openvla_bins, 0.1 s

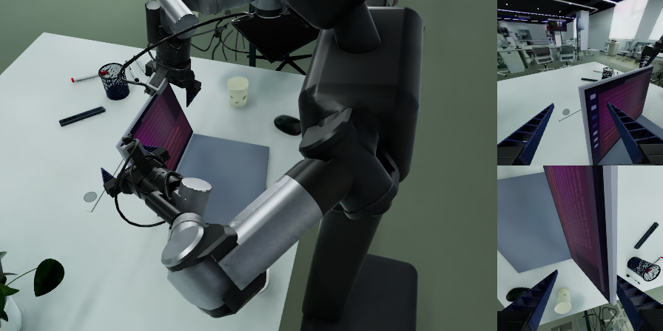R -218 -195 1258, -16 64 75, -89 -43 17, 97. L -313 -18 1086, -69 -44 58, 71 -55 43, 103. Camera 1047, 0 -65 -76

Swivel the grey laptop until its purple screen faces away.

128 128 128 128 128 128 235 128 128 128 127 128 128 255
